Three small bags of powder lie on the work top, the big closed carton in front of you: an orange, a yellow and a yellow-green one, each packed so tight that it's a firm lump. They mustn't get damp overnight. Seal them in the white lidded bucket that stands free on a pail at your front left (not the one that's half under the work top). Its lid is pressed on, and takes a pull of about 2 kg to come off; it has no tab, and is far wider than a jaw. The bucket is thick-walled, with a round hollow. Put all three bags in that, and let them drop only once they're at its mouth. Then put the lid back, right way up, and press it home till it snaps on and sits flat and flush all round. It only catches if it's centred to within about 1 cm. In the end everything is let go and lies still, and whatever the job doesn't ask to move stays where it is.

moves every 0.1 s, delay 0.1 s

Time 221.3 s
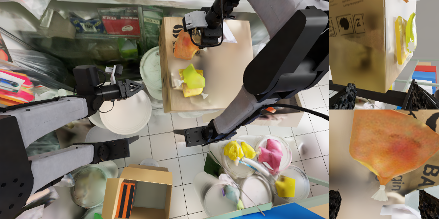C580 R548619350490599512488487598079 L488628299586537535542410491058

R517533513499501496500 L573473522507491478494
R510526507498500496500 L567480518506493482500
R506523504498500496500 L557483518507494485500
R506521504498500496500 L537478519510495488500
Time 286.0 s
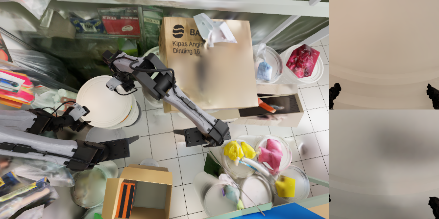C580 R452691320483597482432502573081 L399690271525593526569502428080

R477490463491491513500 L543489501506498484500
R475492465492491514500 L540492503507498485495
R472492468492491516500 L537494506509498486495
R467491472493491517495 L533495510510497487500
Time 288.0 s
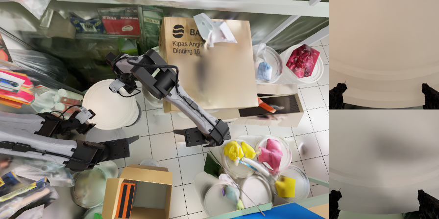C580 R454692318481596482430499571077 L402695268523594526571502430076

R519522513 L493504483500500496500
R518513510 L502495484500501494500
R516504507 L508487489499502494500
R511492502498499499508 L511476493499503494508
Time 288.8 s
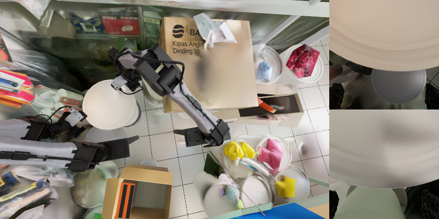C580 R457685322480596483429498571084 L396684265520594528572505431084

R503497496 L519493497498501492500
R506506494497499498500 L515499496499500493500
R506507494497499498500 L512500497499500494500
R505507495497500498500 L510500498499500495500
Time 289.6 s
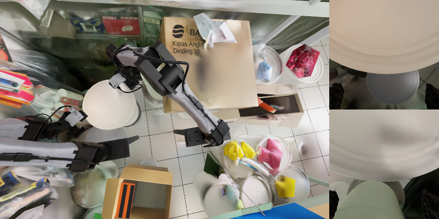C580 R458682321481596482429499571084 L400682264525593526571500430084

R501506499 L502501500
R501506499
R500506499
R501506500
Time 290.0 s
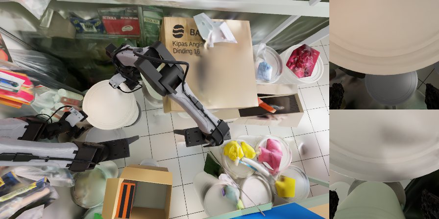C580 R458682321481596481429500571084 L401682264526593526571499430084

R501505500
R501503500
hold
hold
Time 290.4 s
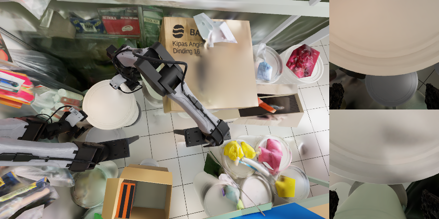C580 R458684320482596480429501571084 L401682265526593526571499430084

hold
R493500498501499501500 L504504505500499500500
R487502496501498501500 L508507511500498500500
R481506489 L516509521
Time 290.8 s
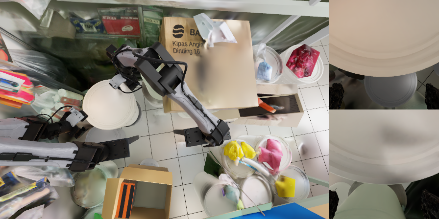C580 R457683321481596481429499571084 L402682265528593526571498430084

R479511479 L523510528
R482514475 L526512532501497502500
R483515478 L524513533502495503500
R487515488 L517513531502494503500
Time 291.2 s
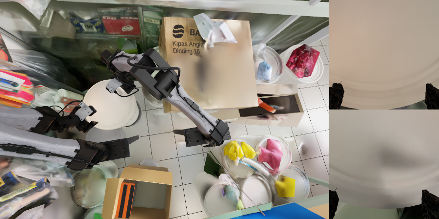C580 R451688314483596479426501567084 L414686274530593523569496427084

R490514496 L512512529503494503500
R492514501501503501500 L505512523503494504500
R492514503502502502500 L501512518503495504500
R492513502502502502500 L497512512503495503500
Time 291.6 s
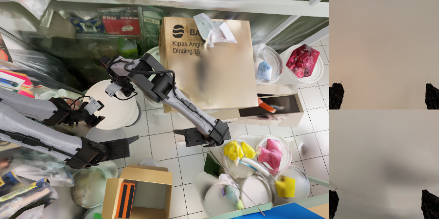C580 R450692313483596479427502568084 L418690279530593523570495429084

R493513502502502502500 L495512510503496503500
R494516502502501502500 L494513508503498503500
R495520501 L494514508503499503500
R498523500 L494513506501499504500
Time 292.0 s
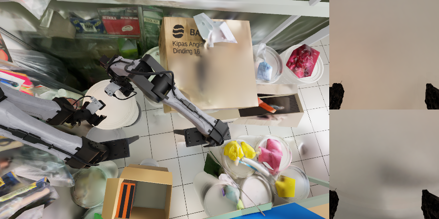C580 R449692313482596479427501568085 L418692280529592525572496431084

R500500500500500500500 L500500500500500500500
R500500500
L501498504
L500498504
L500498504
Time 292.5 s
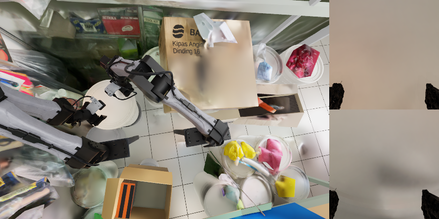C580 R449692313482596479427501568085 L418692280530592525572495431084

L500498504
R503496498499500499510 L505493499498500498510
R505491496498500498510 L510488495496500496510
R508474495498499497505 L513473490495503495505
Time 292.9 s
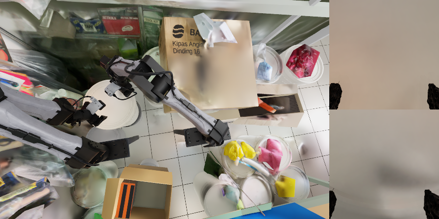C580 R449692313483596478427502568094 L420691278533592522572491431093

R510458496498499497500 L514460487495505494500
R518437503498499496500 L503445482497506496500
R519417513 L496440475499508497500
R516412524503499502500 L486442467500506498500
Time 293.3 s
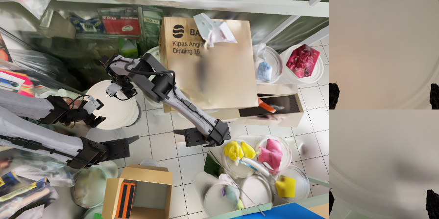C580 R453683311488596474426509567094 L419678276535591520569489429093

R518416530504501503500 L478446465501505499500
R514438525504501503500 L472454470502504501500
R509457518504501503500 L466458477502503505500
R503472510504500502500 L467469486502501508500
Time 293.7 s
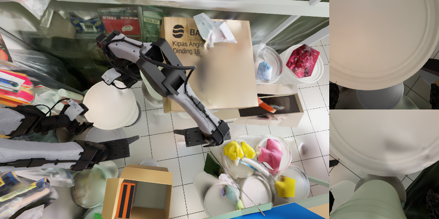C580 R457666320484596477428504570094 L409664268534591525571493430093

R499475507504500502500 L470478492501499509500
R498475506504500503500 L481487494500500507500
R497475506504500503500 L487492495499500506500
R497475506504499503500 L491493496499501505500
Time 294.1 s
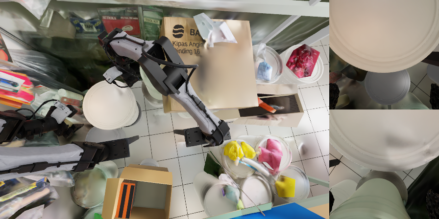C580 R458666320484596477428505570094 L403660267530591528573497432093

R497475506504499503500 L491493497499501505500
R497477506504500503500 L491493497499501505500
R498484504503500502500 L491494497499501506500
R501494501 L491495498499501505500
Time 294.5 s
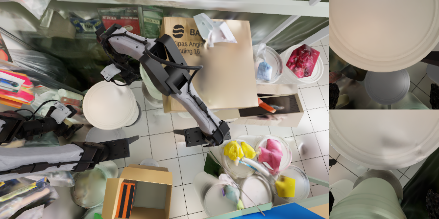C580 R456659322480596480428500569094 L403659267529591528573498432093

R503504499 L494497498499501504500
R504508499 L497499498
R502506500
R502505501
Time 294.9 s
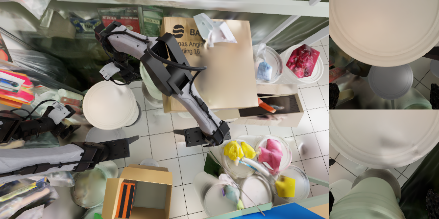C580 R457658322481596480428500569094 L401658266526593527572500431093

R501505500
R501505500
R501504500
R500504500
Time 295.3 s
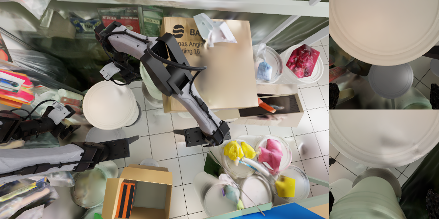C580 R457659322481596480428500569094 L401658266526593527572500431093

R500503500
R499503500
R500503501
R500503501
R499503500
R499503500
R499503500
R500503501
R500502501
R499503500
R499503500
R499502500
hold
R499499501
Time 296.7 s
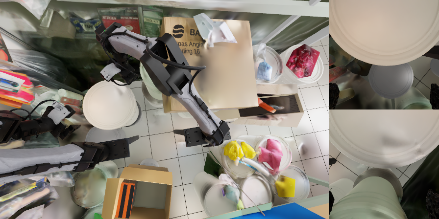C580 R457660321482596480428501569094 L401658266526593527572500431093

R499499502
R499499501
R498499501
R498499501
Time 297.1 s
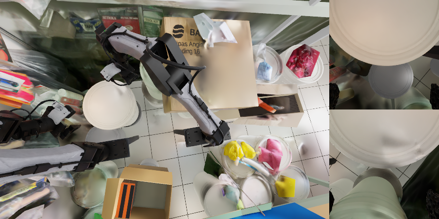C580 R457660322482596480428501569094 L401658266526593527572500431093

hold
hold
hold
hold
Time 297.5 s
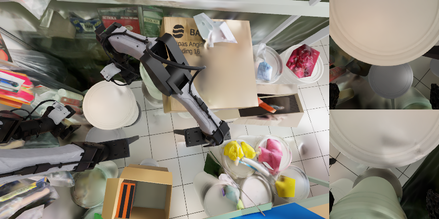C580 R457660322482596480428501569094 L401658266526593527572499431093

done
